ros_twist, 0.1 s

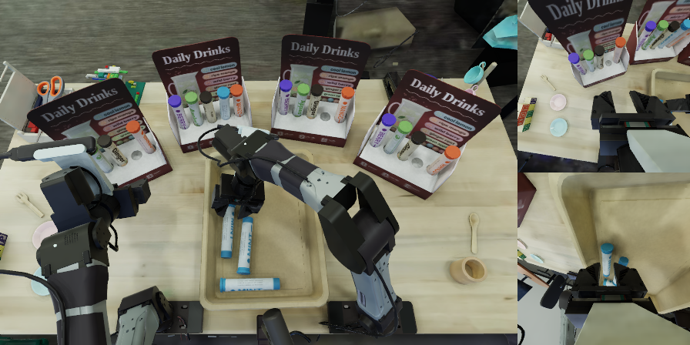R 241 86 51, -21 31 -93, -2 -95 -31, 35. L 268 318 185, 70 10 -71, 14 -99 0, 49. Camera -13 3 844, 43 1 -90, 0 -100 -2

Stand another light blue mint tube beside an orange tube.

right_twist: {linear: {x: 0.001, y: 0.010, z: -0.028}, angular: {x: 0.00, y: 0.00, z: 0.00}}
right_gripper: {position: 0.035}
left_twist: {linear: {x: 0.000, y: 0.000, z: 0.000}, angular: {x: 0.00, y: 0.00, z: 0.00}}
left_gripper: {position: 0.050}
